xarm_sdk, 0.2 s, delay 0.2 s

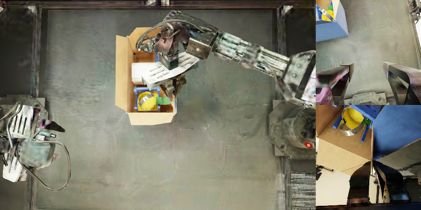R 78 -37 184, -59 -3 -81, 47 -83 -31, 3. L -43 235 259, -8 -47 -88, -99 17 -1, 49. Camera -11 -10 848, 10 1 -99, 1 -100 -1
right.set_servo_cartesian([77.7, -37.3, 183.8, -158.9, 29.7, 40.4])
right.set_gripper_position(46)
left.set_servo_cartesian([-43.4, 234.9, 259.0, -179.6, -28.2, -100.1])
left.set_gripper_position(806)

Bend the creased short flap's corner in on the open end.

right.set_servo_cartesian([79.2, -38.7, 182.4, -159.1, 29.9, 39.8])
right.set_gripper_position(356)
left.set_servo_cartesian([-43.4, 235.0, 258.8, -179.6, -28.2, -100.1])
left.set_gripper_position(819)
